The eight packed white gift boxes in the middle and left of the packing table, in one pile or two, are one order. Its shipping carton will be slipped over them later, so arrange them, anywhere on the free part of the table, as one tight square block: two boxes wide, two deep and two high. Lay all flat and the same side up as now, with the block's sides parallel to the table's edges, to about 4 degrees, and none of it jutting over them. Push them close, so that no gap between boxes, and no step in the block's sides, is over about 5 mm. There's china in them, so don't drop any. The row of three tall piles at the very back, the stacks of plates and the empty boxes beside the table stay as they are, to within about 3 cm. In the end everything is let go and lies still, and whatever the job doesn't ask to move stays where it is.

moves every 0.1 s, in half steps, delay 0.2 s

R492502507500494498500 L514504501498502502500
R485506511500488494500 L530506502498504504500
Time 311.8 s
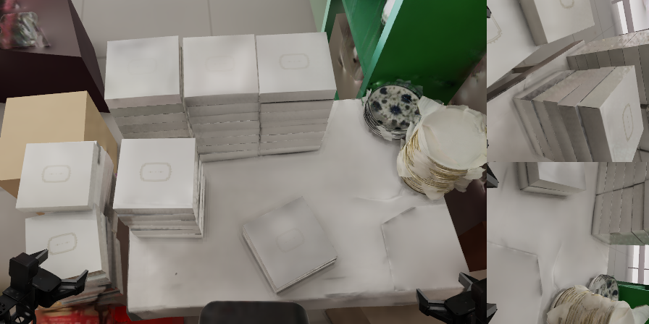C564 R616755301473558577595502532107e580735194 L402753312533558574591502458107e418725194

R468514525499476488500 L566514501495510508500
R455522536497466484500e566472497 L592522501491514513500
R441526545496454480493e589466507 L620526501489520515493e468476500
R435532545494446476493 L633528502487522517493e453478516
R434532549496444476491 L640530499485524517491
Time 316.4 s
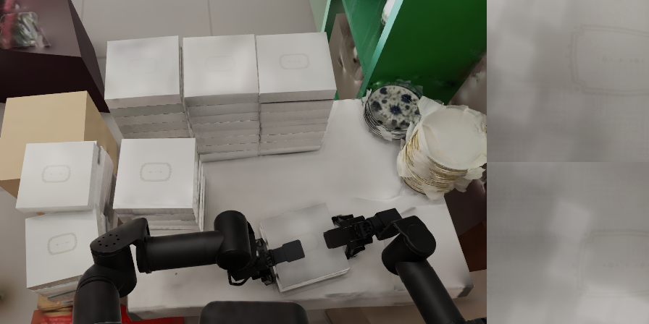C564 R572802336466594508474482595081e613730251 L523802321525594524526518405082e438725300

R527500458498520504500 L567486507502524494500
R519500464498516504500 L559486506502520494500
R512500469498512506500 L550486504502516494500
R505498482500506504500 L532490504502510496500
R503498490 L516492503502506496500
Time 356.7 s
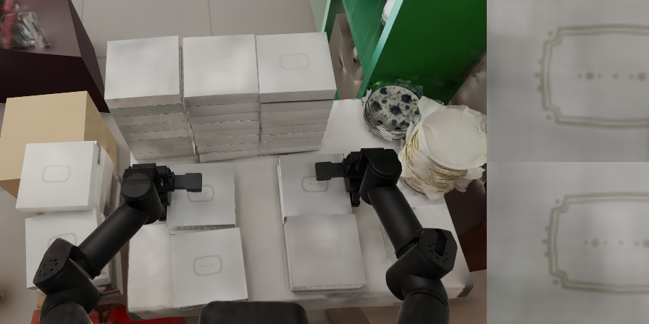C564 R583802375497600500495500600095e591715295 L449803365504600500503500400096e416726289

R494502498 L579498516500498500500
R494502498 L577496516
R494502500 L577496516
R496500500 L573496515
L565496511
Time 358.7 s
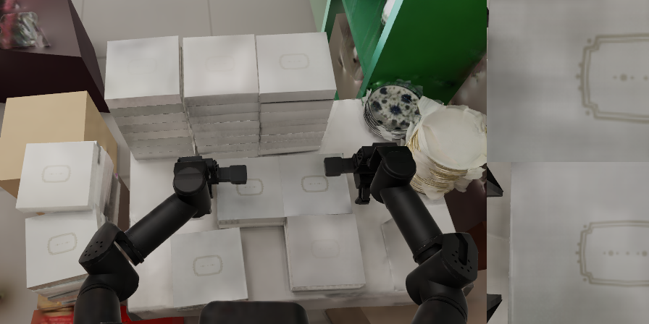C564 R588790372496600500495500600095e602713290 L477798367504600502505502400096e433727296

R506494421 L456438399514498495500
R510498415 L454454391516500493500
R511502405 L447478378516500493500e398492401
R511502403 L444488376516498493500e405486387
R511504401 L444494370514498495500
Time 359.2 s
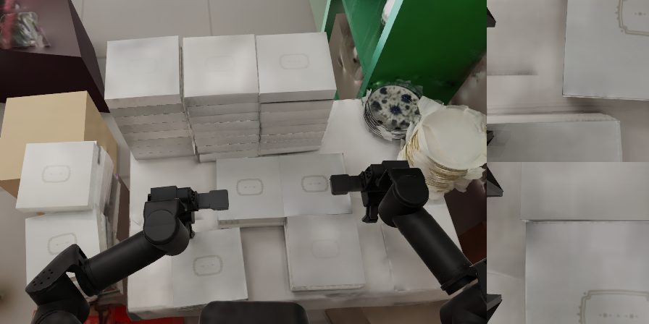C564 R589784355496600500495500600095e616713274 L466782345508599514508514401096e408727279

R511506403 L444494370514496495500
R511528413 L451496383512498495500
R510548425 L456496397510498495500
R506572447e499520466 L469498430506498496500
R506582467e486536479 L481500455
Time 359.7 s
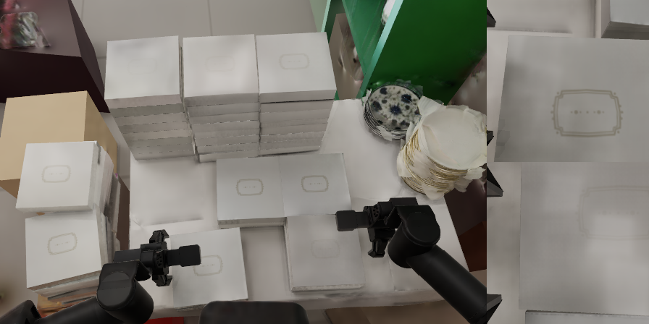C564 R590787333496600501495499600096e626710258 L453780317513595529511528405096e389720252

R503568484 L489500483e498496470
R506544494 L496500494e505506482
R506520502
R504508500
R504500502
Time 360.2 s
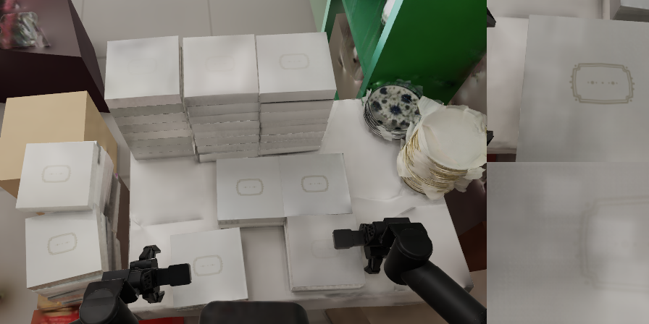C564 R591802327496600500495500600096e625715254 L450780309514594530512529405096e385715240

hold
R504500502
R504500502
hold
L502514498496500502500
R500500500 L502528498490500505500
L504558496479500508500
R496502498 L504580498469498510500
R490500499 L508586499467498511500
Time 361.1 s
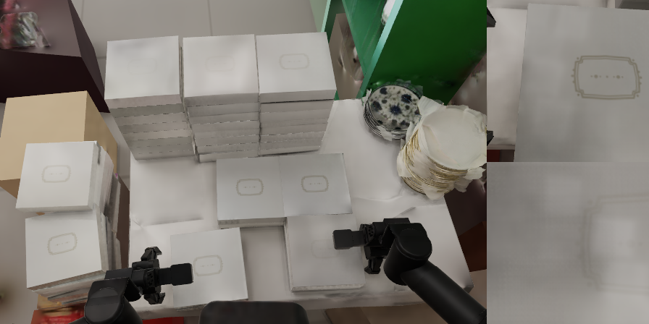C564 R591802327496600500495500600096e625716254 L450784308512596525512523403096e387717243

R486500499 L514578503471498510500
R482500499 L525552510483500507500
R482500499 L535526515492502503500e542538529
R482500499 L546508523e542534527
R484500499 L554504524498504500500
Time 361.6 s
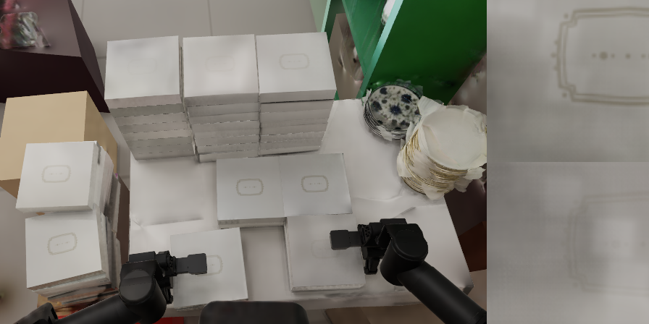C564 R589803327496600500496500600096e624716254 L453802307504600501512501401096e397729255

R486498499 L563498531
R488498499 L563498533502504498500
R488500499500498502500 L563498533502506498500
R488500499 L561498532
R490500499 L561496534502504500500
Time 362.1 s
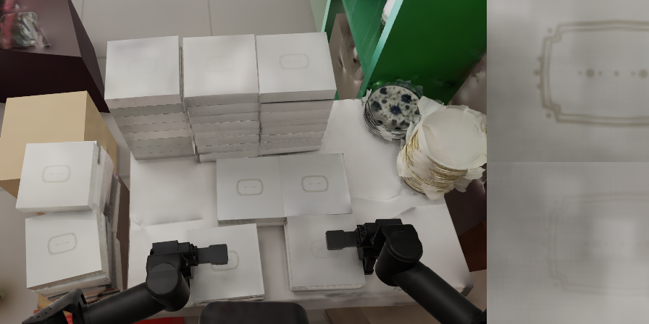C564 R587803327497600500496500600096e623717255 L467803314504600500509499400096e408736263

R490500499 L561496534502504500500
R490500499 L558496530502504500500e552514530
R490500499 L554496524500504500500e548512524
R492500499 L545498513
R494500498 L535496509502504498500
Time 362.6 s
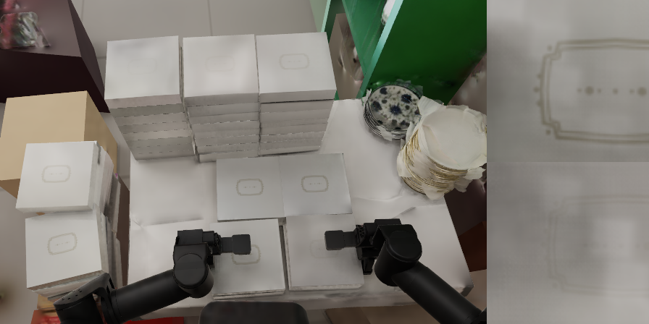C564 R586803327496600500495500600096e623718255 L481802321504600500506500400096e420739272

R496500500 L522496504
R496500500 L518496501
R506498500 L506494502
R514496501 L494492500
R527472506 L480470505500500500500
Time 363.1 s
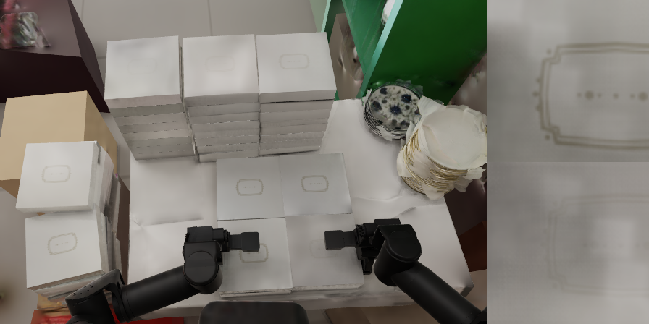C564 R586803327496600500495499600096e623717255 L485802322504600500505500400097e424740275

R539450513 L467454511
R539418533502502502500 L468424532504498498500
R530400548504502506500 L471404544505500492500
R528394574507502512500 L473396568509500485500
R529400588507500517500 L472400580511500481500e454450526
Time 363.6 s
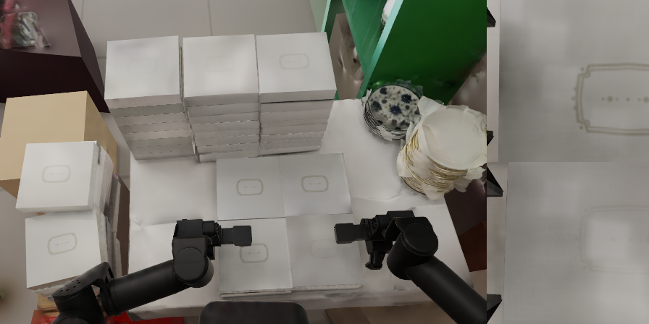C564 R590791329493600499494501600096e626712255 L480791325506600499504499400096e418736277

R529408592509502517500 L472408582512498479500e458452523
R527416586509504517500e487502535 L470412582513498481500
R519440563507502514500e486506529 L478438560509500487500
R515460543505502508500 L483460541507498491500
R511482519 L491482519
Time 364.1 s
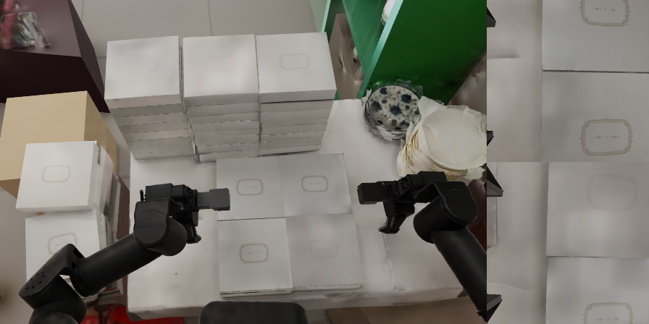C564 R594770348478597504494494600096e626709262 L474770342521597506504505400096e409726282

R507490510 L495494508e490486507
R506498502 Le493488509
R506498502 L496498502
R506498502
R506498502
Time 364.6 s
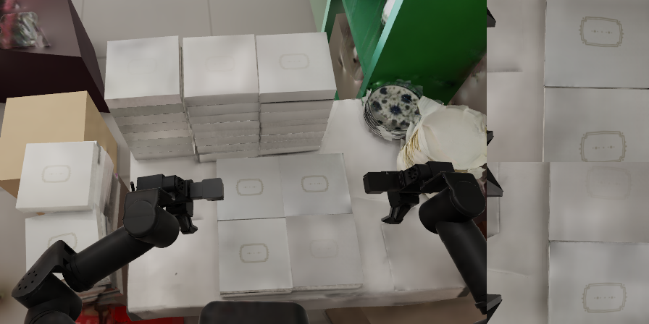C564 R595766352475597505494493600096e625709264 L473766345524597508505507400096e407724283

R506498502
R504500502
R504500500
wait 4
R491502487502500504495 L511502487502502498494
R482506473507498508495 L520504474506502496494
R465514440513494515481 L542512443513504487481
R451518413518492521483 L558518419521508480484
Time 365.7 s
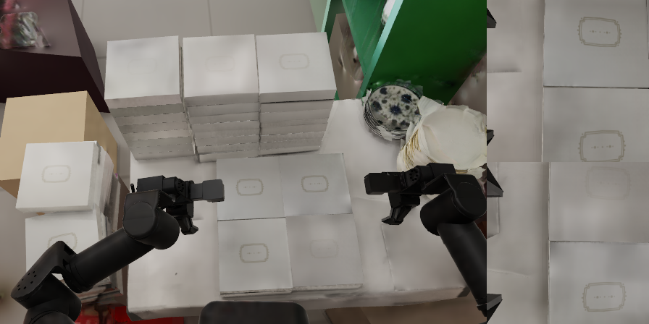C564 R595766351474596507495491599094e627707261 L474766344525596510505509400093e406725281

R441526386520490523470 L574526392522510476471
R434528375522490524479 L579526382524510474480
R434532365520488527469 L583528375524512474469
R433534363518488527479e517344509 L583528375524512474479
R433538361516488525468 L581530372522510474469
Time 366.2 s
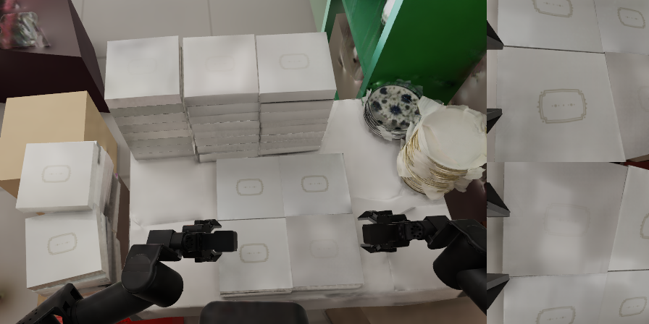C564 R580769330453585526493467594058e636692243 L490770324543585529502531405057e405734260

R431538359516488525478 L580532370520510474479
R438544374516490525473 L573544382518510477474
R446548394514492523484 L564554395517510481484
R463570433509496517488 L539578429509508489489
R477586462505498510500 L523594456504506494500
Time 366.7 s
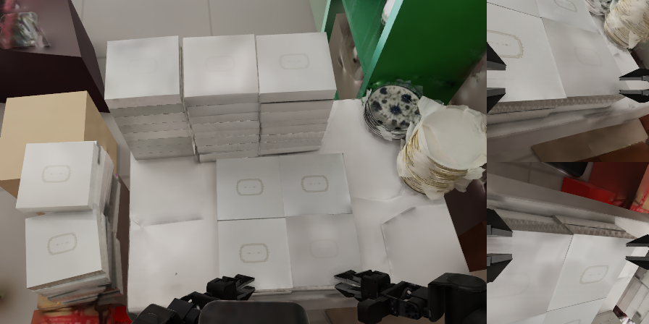C564 R564777300433565536494447585015e637675243 L510776298564564544505553415015e403735234

R492588495 L505594492
R497580512 L500588506e524518496
R500554528 L498558524e522516502
R498530532 L496534530
R500510532 L496510532502498500500
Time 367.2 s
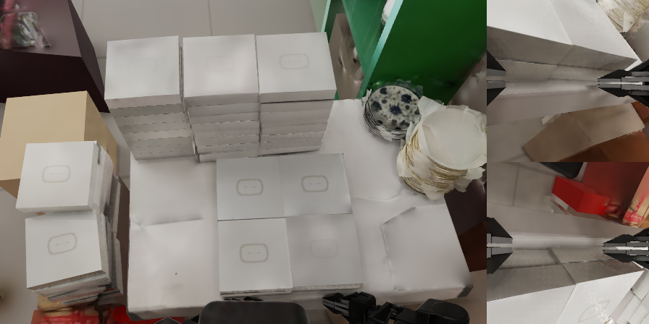C564 R559796294429560536495444583004e634700231 L515796292568559543504556417005e405736230

R498500526502502502500e490522495 L496500532504496502500
R500496520e494514494 L496496530
R499496514 L496496526
R500496506 L497496514
R502498498 L496496506
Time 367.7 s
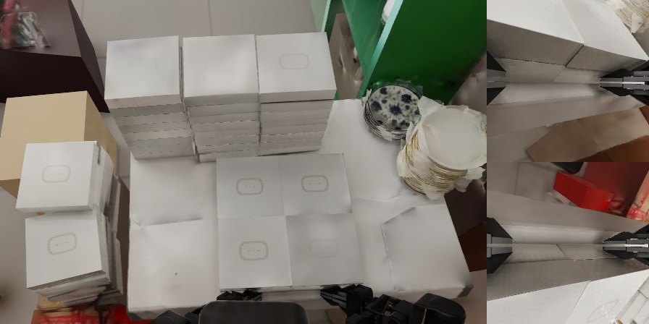C564 R559799299428559537496444583004e631707230 L514799296567560544505556417004e407738231

R501494484 L499492490502500500500
R500490472 L502490474
R500466470 L502466468
R500442474498498500500 L504444468496502500500
R503420492496498496505 L499418488494500500500
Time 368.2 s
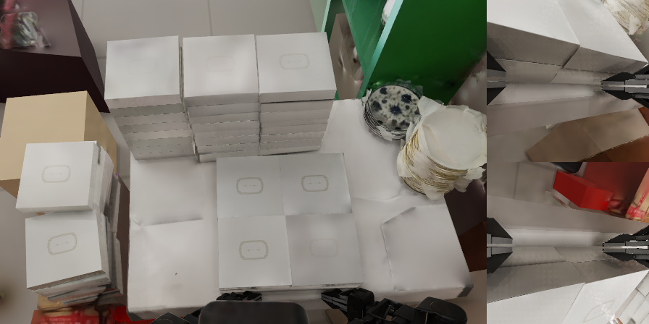C564 R560797296429559538497443582003e633702231 L514797295567559545505557418004e406737231

R508410503494500494505 L490406505494498502500
R525420538489502489516 L469416540491496509516
R541442561483502481515 L453436564483494513516
R557456596480504475528 L433452597479492520529
R565466613480506471521e496480522 L424460612478490522521
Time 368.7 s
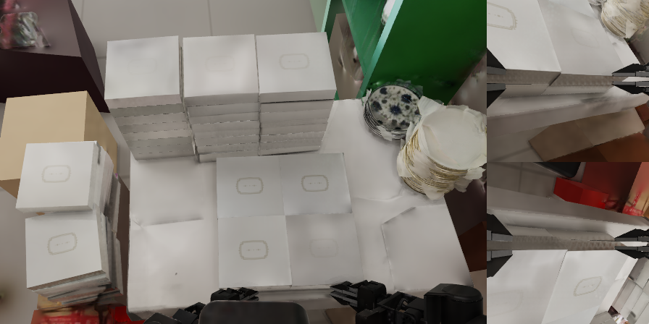C564 R564778299433566534495450587014e638677243 L510779296563567540502549413014e404735232

R565470621482510473532e501524508 L419462624478488524532e522516605
R538480577489506485522 L454474580489492515522e517510565
R542482579487508485514 L452476582489492515513
R559484596476510476522 L433482589474494522521
R567476621476508470520 L415468627476488526519
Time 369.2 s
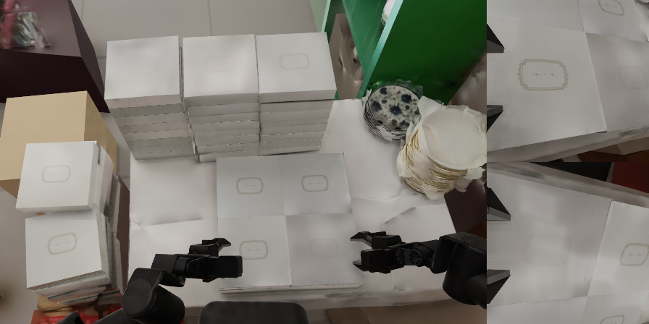C564 R578772322450583524492468594054e636672251 L493772317547584528501531405055e406737252

R564482609478506472529 L421468618480488524528
R562484602480506473519 L428472606480490524519
R544490573485506481517 L447480574485494517517
R528492550491504489508 L468486553493496511508
R515498519496502494500e493508515 L488496521
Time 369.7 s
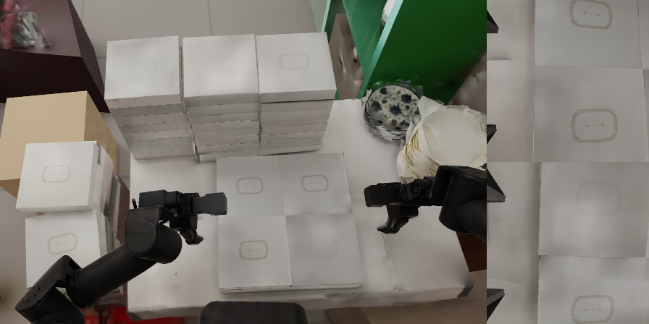C564 R593767347471596508494490599089e626661276 L475767341527596510504509401090e408729277

R505500508e502508500 L499498508e493484513
Le492488507
hold
hold
hold
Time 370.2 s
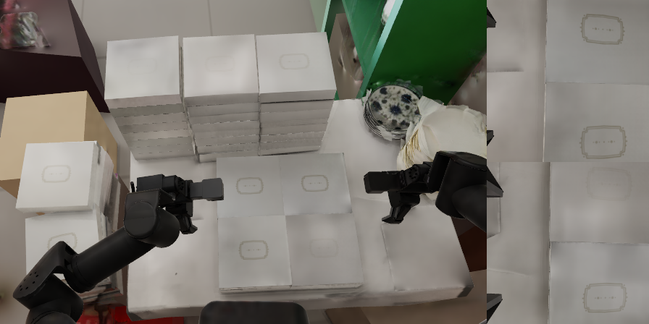C564 R595766352475597505494493600095e623662281 L472766345524597508505507400096e407725282

hold
hold
hold
hold
hold
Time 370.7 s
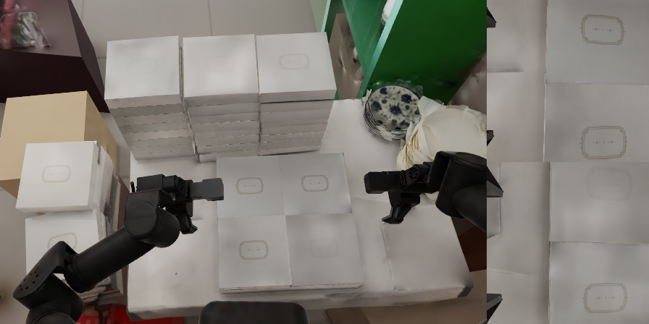C564 R596766352475597505495493600095e623662281 L472766345524597508505507400096e407725282

hold
hold
hold
hold
hold
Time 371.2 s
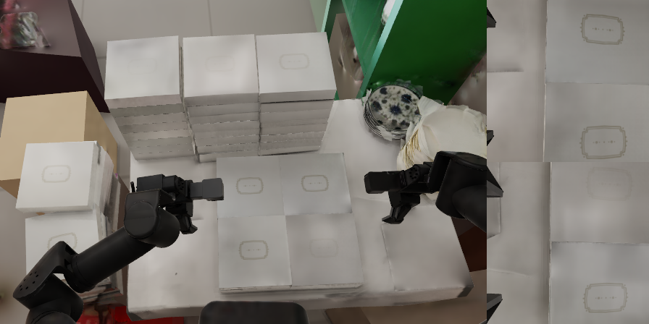C564 R596766352475597505495493600095e623662281 L472766345524597508505507400096e407725282

hold
hold
hold
hold
hold
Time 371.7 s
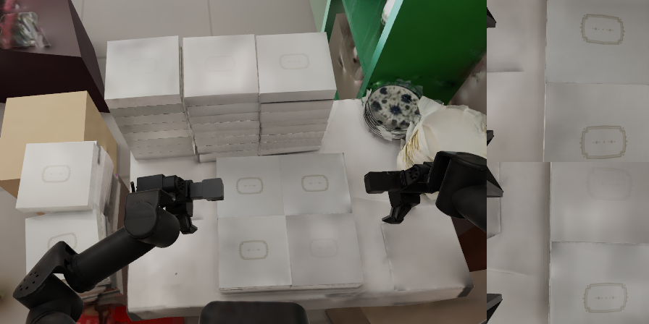C564 R596766352475597505495493600095e623662281 L472766345524597508505507400096e407725282

done
